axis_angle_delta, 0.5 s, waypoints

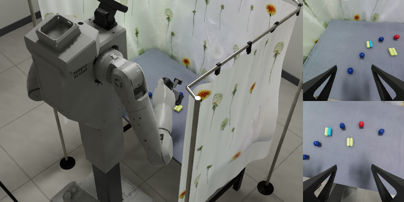R 443 -137 186, 43 4 -90, 9 -100 0, 89. L 431 155 171, 74 2 -67, 2 -100 0, 89. Base. Head 0 40. Camera -969 -1186 1989, 53 45 -72, 65 -76 0

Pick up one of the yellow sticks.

right position: 0.0 0.0 0.0
left position: 0.0 0.0 0.0
base: 2.4 -0.3 0.0
